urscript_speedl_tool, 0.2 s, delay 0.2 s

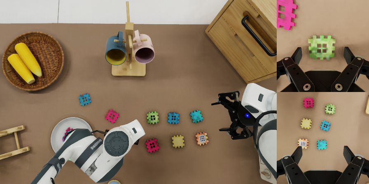R 276 669 14, -37 93 -5, -25 -4 97, 87. L -63 894 -67, -2 100 -2, 97 1 -26, 87. Camera 911, 1 99 15, 100 -1 0

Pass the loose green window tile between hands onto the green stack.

speedl(in_tool([0.000, 0.000, 0.000, 0.00, 0.00, 0.00]), a=5) # right
rq_move(1) # right
speedl(in_tool([0.000, 0.002, -0.001, 0.00, 0.00, 0.00]), a=5) # left
rq_move(1) # left
